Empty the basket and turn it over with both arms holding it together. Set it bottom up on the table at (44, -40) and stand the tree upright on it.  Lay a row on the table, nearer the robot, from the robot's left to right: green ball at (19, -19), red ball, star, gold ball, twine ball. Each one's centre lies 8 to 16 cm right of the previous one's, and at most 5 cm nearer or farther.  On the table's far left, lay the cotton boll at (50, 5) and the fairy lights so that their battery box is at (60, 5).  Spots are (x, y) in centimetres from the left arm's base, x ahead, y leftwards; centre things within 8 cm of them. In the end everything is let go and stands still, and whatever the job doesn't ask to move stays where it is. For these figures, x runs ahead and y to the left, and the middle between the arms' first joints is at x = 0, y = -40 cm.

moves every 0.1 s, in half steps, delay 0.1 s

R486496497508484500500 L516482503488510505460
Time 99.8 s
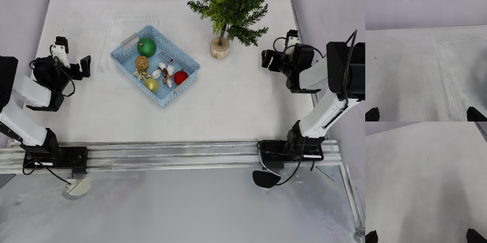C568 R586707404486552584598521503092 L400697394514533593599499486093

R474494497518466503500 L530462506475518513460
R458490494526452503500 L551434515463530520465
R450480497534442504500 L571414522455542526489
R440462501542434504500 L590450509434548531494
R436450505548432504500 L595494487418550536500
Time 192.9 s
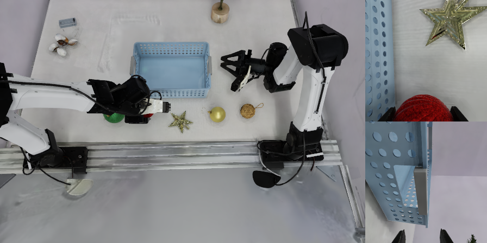C568 R532699387403510523490401501035 L469707341536588529499531405057

L492534496
L492530496
L490528495
L490532495
L488534495
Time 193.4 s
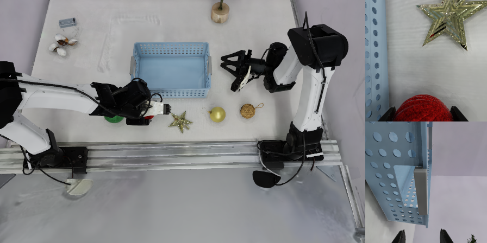C568 R532699387403510523490401501035 L470711341537588529499532405057

L488528495
L488520495
L488514495500500500515
L488514495500500500515
L488512495500500502512
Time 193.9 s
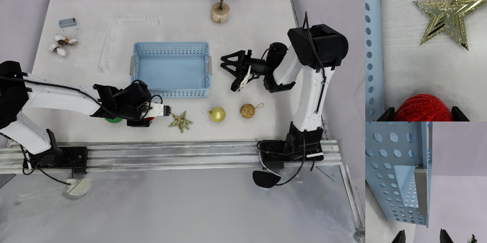C568 R532700387403510523490401502035 L469714340537588529499531405071

L494506498
hold
hold
hold
hold
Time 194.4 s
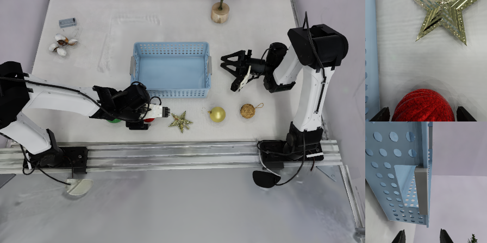C568 R532700387403510524490401502035 L469715340537588529499531405071

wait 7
L494478498
L492454494
L487408489
L487366489
L489338489
L483334489
L464370498504504502500
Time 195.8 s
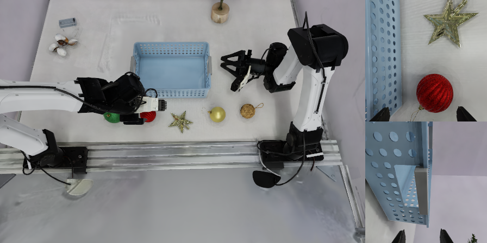C568 R532700387403510524490401502035 L468692339541586531500534406071

L449404509510510503500
L438436531524522497500
L439444553539532490500
L445454563547542482500
L459460566553550479500
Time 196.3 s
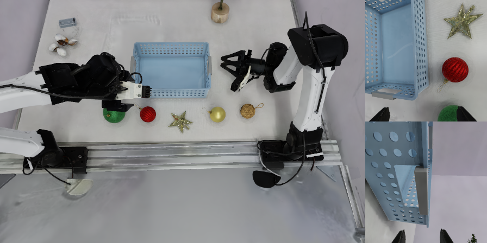C568 R532700387403510524490401502035 L456679346546579540494547412071

L474460571557554473494
L484458573560558471494
L490460576564562467488
L496458576566566467488
L500462576570568466488
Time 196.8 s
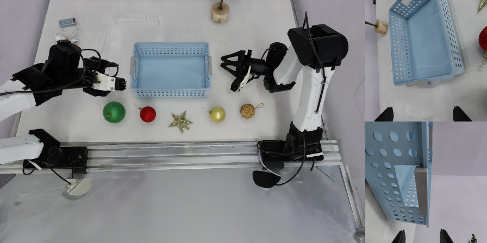C568 R532700387403510524490401502035 L444678362563560548484571432057

L502464576572570466488
L500468576574570464488
L498468574576570464488
L499468566580568462491
L499466560584568462495
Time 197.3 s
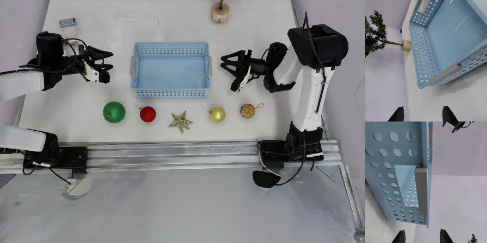C568 R532700387403510524490401502035 L439684379584535541482590459038

L502474548576558468500
L504482542569548474500
L513512517555536483500
L520544501541526488500
L518552493528516493500
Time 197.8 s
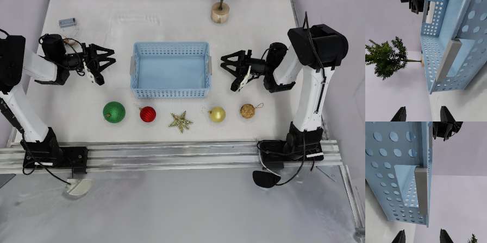C568 R532700387403510524490401502035 L439693386595514528489599488037

L516544493522512495500
L514514493520510495500
L510496495516508495500
L506488494510508497500
L506488494504508496500
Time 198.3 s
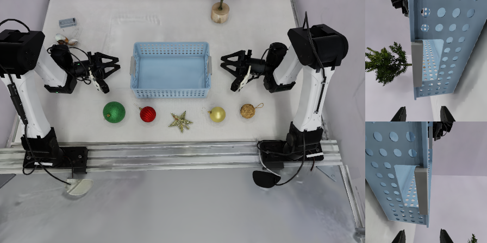C568 R532700387403510524490401502035 L440700386596511527490599497037

L506494492500508498500
L506494492498508498500
L504496494498506498500
L504496496
hold
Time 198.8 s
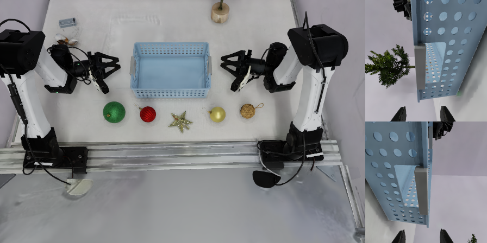C568 R532700387403510524490401502035 L441699385597509524491600499037

hold
hold
L500498504
L500498504
L500498504
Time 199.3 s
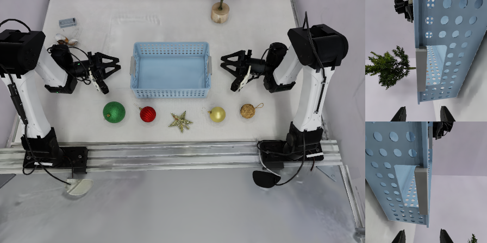C568 R532700387403510524490401502035 L441699384597509524491600498037

L498498504
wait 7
R480502495 L522500501
R460504492 L544500500
R448504491 L560500503
R444500491 L562500505
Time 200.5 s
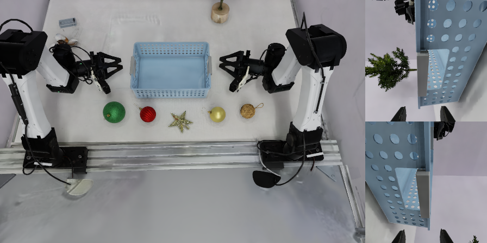C568 R528701386403511523489401503035 L446699383597509521491600498037

R462494500 L541502512502492500500
R470490508 L529506516500490500500
R471488511 L523510515500490500500
R469488510 L523510513500492500500
R473486511 L517508511500494500500
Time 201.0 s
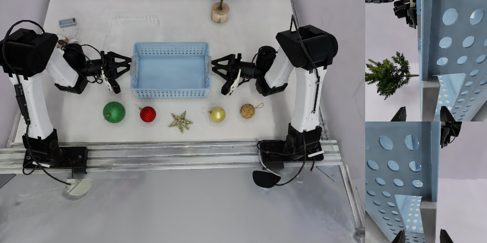C568 R522702384403513523488401504035 L453698384597509521491600498037

R475484511506502502500 L516508509502494500500
R477482511506502502500 L516506509502494500500
R475484511506500504500 L518508507500494500500
R473482511506500504500 L520508507
R477484511504500504500 L516508509500494500500
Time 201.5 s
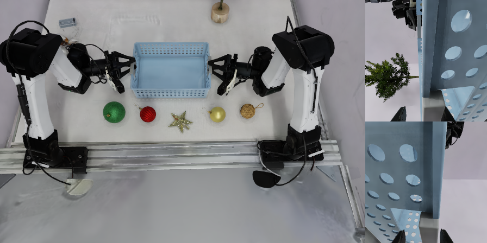C568 R519702384404513523488401504035 L457698384597510521491600498037

R482484509 L510508509502494500500
R486484509 L504508508502494500500
R488484509 L502510508500494500500
R489484509 L502510506
R488484507506500504495 L502510506500494500495
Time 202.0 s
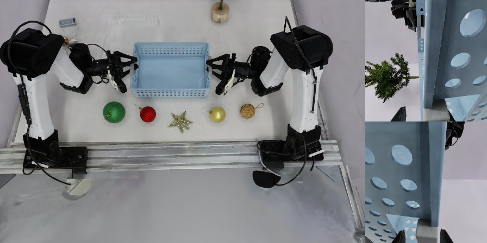C568 R518702385404513523488401504035 L458698384597510522491600498037

R490486507504500502495 L502506504502496500495
R494490504504500502490 L502502504502498498490
R498494502502500502490 L500498502502498498490
R500496502502500500490 L500498502502500500490
R500496500502500500490 L500498500500500500490
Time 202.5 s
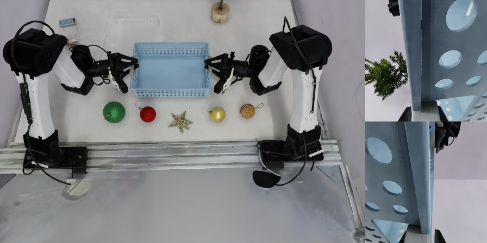C568 R517701386403511523489401503020 L458700385597509524491600498022

R500498500502500500490 L500498498500500500490
R500498500502500500492 L500498498500500500491
R500498500502500500493 L500498498500500500493
R500500500500500500495 L500500498500500500494
R500500500500500500495 L500500498500500500495
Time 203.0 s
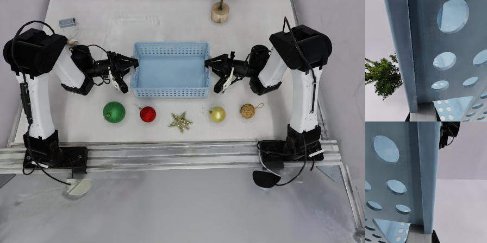C568 R517700386403511524489401502013 L458699385597509524491600498013

R500500500500500500505 L500500498500500500495
L500500498500502500505
hold
hold
hold
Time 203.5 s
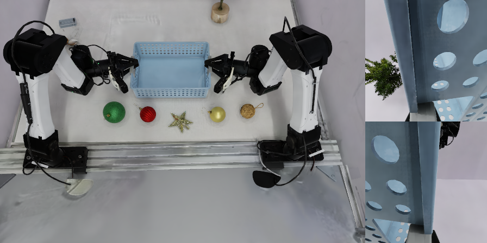C568 R517700386403511524489401502013 L458699385597509524491600498013

R502486500 L500486498
R500472500 L500470498
R500452500494500500500 L500452498494502502500
R500434500490500499500 L500434498490502501500
R502424498476500499500 L500426496478502501500
R500430496464500498500 L500430494464502500500
R500442496444500497500 L500444494444502499500
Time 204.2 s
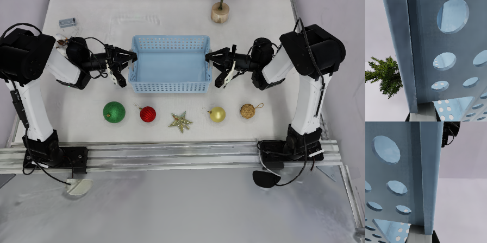C568 R517689386404512524490401506013 L458688386596510524491599493013

R500450498430500498500 L500450496430502498500
R500462498420498498500 L500462498420502498500
R502474496412498497500 L500470496414502500500
R501484490408496497500 L500480492408502499500
R501488484404494497500 L501484488406504497500
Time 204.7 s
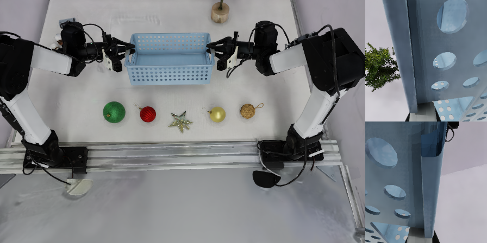C568 R517681389404521520490411544013 L458680387596518520492589455013

R501494480404494499500 L501490486406504497500
R501496478404494501500 L501494486406504495500
R501498476406494503500 L501494486406502493500
R499500476406496505500 L499498486406500491500
R499502478404500507500 L499500486406498489500
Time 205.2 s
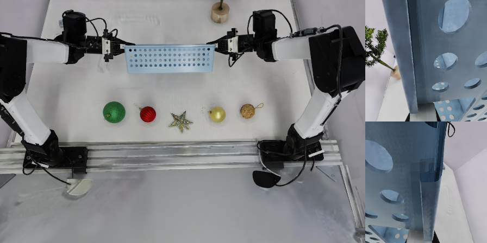C568 R517681389405529510490440579013 L458679388596525512495560421013

R499508478403502509500 L499506488404496489500
R501508482401504509500 L499506490404492489500
R501504486404506507500 L500502494406490489500
R501500490404508507500 L500498498408488489500
R500500492404510505500 L500496502408488491500
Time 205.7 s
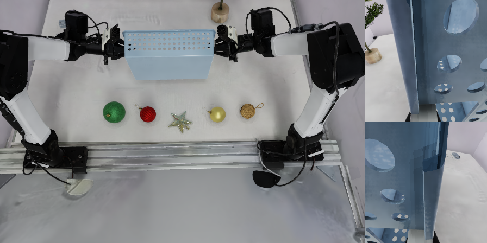C568 R517682387404529500498491600013 L458682387597525506504508400013

R500504492404510503500 L500498502408488493500
R500506494404510501500 L500500502408488495500
R502514496404510497500 L500510500408488495500
R502522496404512495500 L500520502408488497500
R502530500404512491500 L500528508408486501500
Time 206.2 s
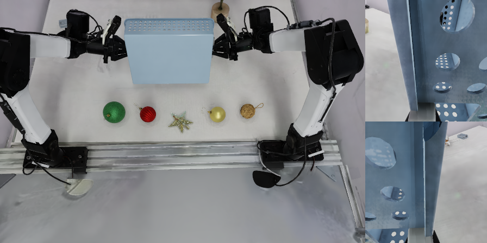C568 R517684387404527493505541591014 L458684387597525501511459410013

R502532504404514489500 L499530514408486505500
R499532510407514485500 L497530522407484511500
R499532512407514483500 L497534526407482513500
R499540512405512481500 L497544526407482517500
R500548508403510479500 L497554522405484519500
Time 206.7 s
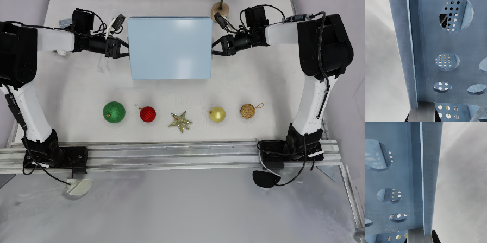C568 R517689392405530487517578560015 L458689390596527495519422441014

R502552504405508477500 L497560518405488521500
R502550500407506477505 L495562514407490523500
R500542492417504480500 L496554506415492522500
R501534488425502482500 L494548498423494520500
R501522480439502487500 L495538490439496517500
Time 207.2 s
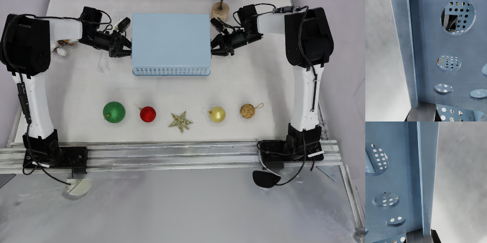C568 R517700397409534478530594519016 L458697396594531487528406482014

R501510480450500489500 L495532490449496515500
R500516496464500490500 L494540504463496516500
R499526518475500489500 L493552524473496519500
R498540530483500487500 L492564536481498521500
R500546530487500485500 L492572538485498523500
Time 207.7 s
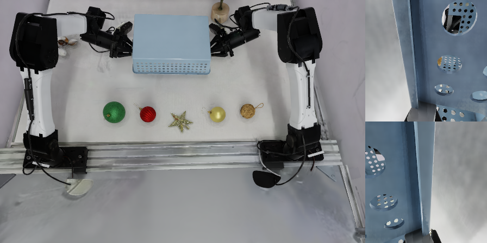C568 R517705402410536473536593504016 L458702400593532483532405498015

R499540520489498487500 L493568528487500523500
R497534512491498489500 L491564520489500521505
R498524502490498493500 L492556508491500520500
R498520492492496496500 L492552496491500516500
R499510488492496498500 L492540492491500514500
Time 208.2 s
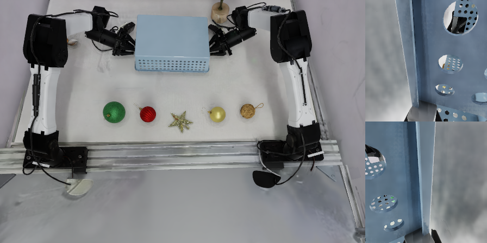C568 R517713407413540473541591502016 L458710406591537482538407500015

R499504488494498500500 L492534492493500512500
R499500486494498500500 L492530492493500512500
R499498486494498500500 L492528492493500512500
R499498484492498500500 L492528492493500510500
R499500484492498500500 L492528492493500510500
R499498486494498500500 L492526492493500510500
R499498488 L494522494494500508500
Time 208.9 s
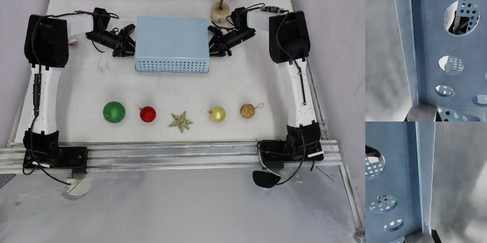C568 R517714406413541472543590501016 L458712405591538481539408502015

R499496490 L494516496496500508500
R498494494 L494510500
R498492496 L494506502
R498494498 L494504504
R498494500 L496504504
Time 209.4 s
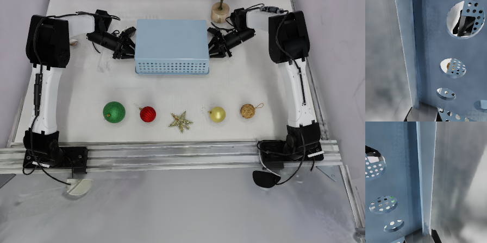C568 R517714405414542471544590499016 L458713404589540480542409503015

R498494500 L498502502
R498494500
R498494500
R498494500
R498494500
R498494500
R498494500
R498494500
R500494500500500504516 L500502500502500500517
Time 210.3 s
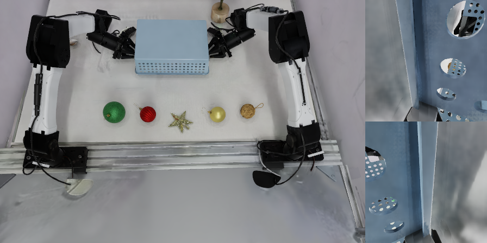C568 R517714405414542471544590500016 L457714404589541480542409503015

R498494502500500504516 L500502500500500500517
R502500502500500500513 L502494498498500494513
R504508504500502494500 L506486498499500490500
R506510504500502492500 L506486498498500492500
R506512504500502492500 L506488498498500492500
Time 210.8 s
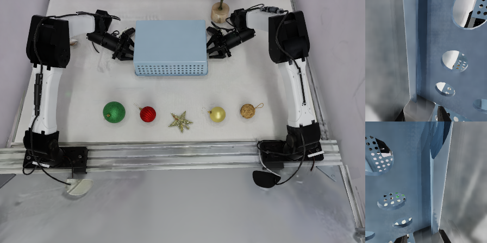C568 R516712404412537470539592500031 L457716404587545480546411503030

R524510505500502492500 L486488497498500492500
R544510504498502492500 L466488496500500492500
R562510505500502492500 L448488495498500492500
R574510506500500492500 L436488495500500492500
R578492510502510492500 L438472493500494492500
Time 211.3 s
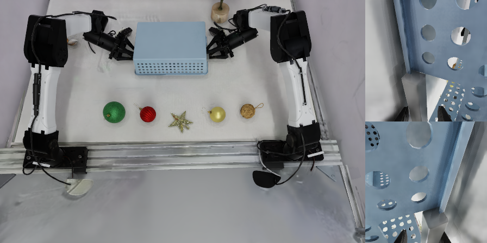C568 R521712405412537471539592498031 L450716404588544481545411504031

R572476506502518492500 L442454495502486494500
R566466503511522491500 L431426482502472494500
R559444515526524491500 L413398475506462498500
R550434539557520489500 L403374477514454499540
R544444544577516484500 L400362489522454499540
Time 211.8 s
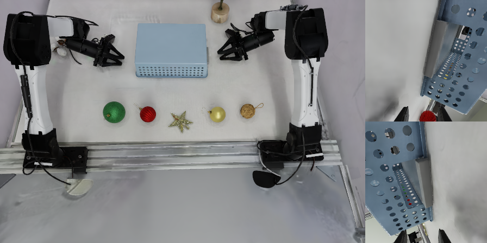C568 R533707403409538482539592495031 L435709396591542493542412520045

R542462548589514479500 L422386494522462499540
R541474552595516475500 L442416495516472499522
R545476560600516473500 L472452499510484501516
R547472566604518473500 L490472501506492500505
R548466575606520473540 L500478506508498500500
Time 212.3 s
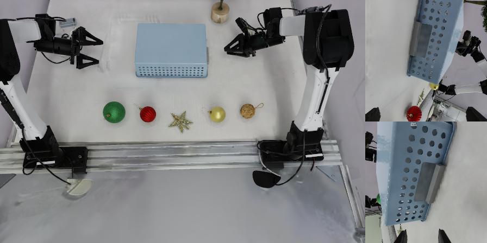C568 R538703403412547503546584529031 L423696394590542513539410522091

R548462575609520476540 L502476506510500501500
R544458576611518476540 L502474506510500501500
R544454578613520476522 L502474506510500501500
R542452580615520474516 L502476504510500499500
R540446580617522474505 L502480502508500498500
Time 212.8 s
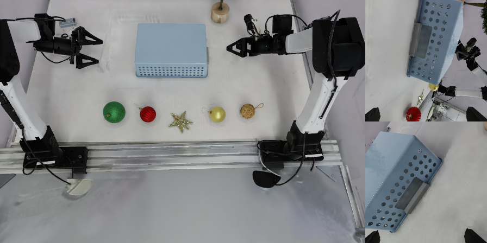C568 R544704408418546535557553564091 L423694395589542515539410521091

R536442582615522476500 L502490500
R534442580613524478500
R531460594587540482500
R529480602563554487500
R516490611544562492500
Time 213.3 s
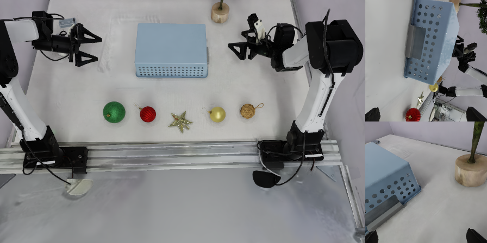C568 R548702419427530562567512573091 L423693395589542516539410519091

R502492612536564498500
R498490612532562502500
R505490606528562505500
R511488595524560507500
R516486587524556507500
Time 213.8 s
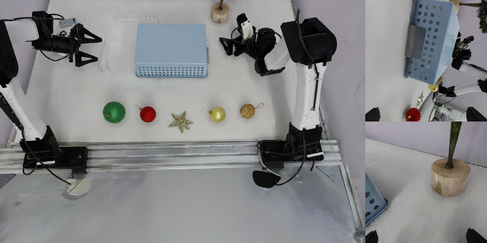C568 R542710433445527579583502556091 L423693395589542516539410519091

R521476565522546507500
R526470547520536507500
R528464534518528507500
R525458529518522509500
R521460527516518509500
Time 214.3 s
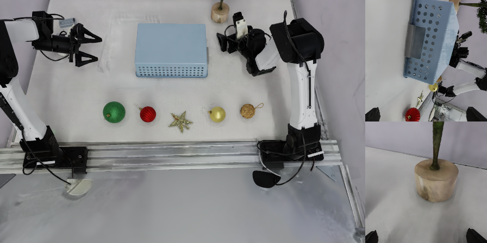C568 R543712438456525586589500546091 L423693395590542516539410519091

R519462525516518509500
R517466521514516507500
R513474515512512505500
R508486506508508502500
R504494504
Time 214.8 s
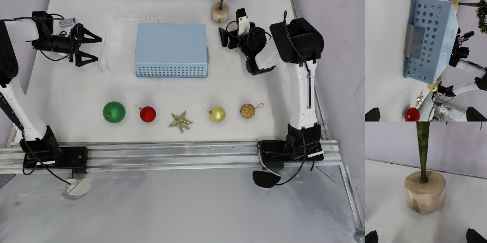C568 R545707441462518591592500539091 L423693395590541516538410519091

R500500500
hold
R496500498
R496502498
R496502498
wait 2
R489508521
R482516543
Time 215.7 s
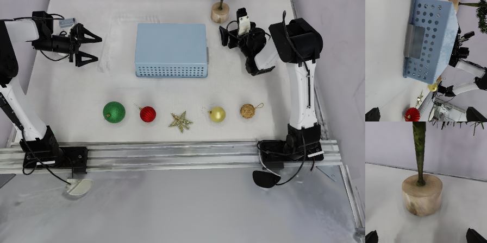C568 R545707442463517591593500538091 L423693395590541516538410519091

R473524567
R470540573492498498500
R473548567488498495500
R475544559488500495500
R479540549488500495500
